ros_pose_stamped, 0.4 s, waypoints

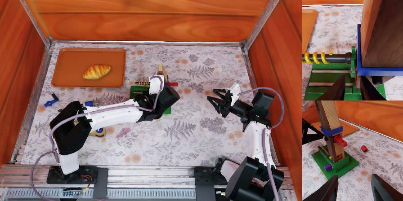R 288 -266 212, 64 73 -24, 75 -66 -2, 42. L 336 -33 164, 83 -5 -56, -5 -100 2, 17. Camera -146 5 957, 48 -2 -88, 0 -100 3
right_pose: {position: {x: 0.2879, y: -0.2658, z: 0.2121}, orientation: {x: -0.721, y: -0.318, z: -0.559, w: 0.257}}
right_gripper: {position: 0.0418}
left_pose: {position: {x: 0.3359, y: -0.0333, z: 0.1642}, orientation: {x: 0.882, y: -0.016, z: 0.471, w: 0.018}}
left_gripper: {position: 0.0165}

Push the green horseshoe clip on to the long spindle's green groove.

right_pose: {position: {x: 0.3218, y: -0.2475, z: 0.1909}, orientation: {x: -0.722, y: -0.317, z: -0.560, w: 0.255}}
right_gripper: {position: 0.0609}
left_pose: {position: {x: 0.3131, y: -0.0253, z: 0.1685}, orientation: {x: 0.879, y: -0.010, z: 0.476, w: 0.018}}
left_gripper: {position: 0.0161}
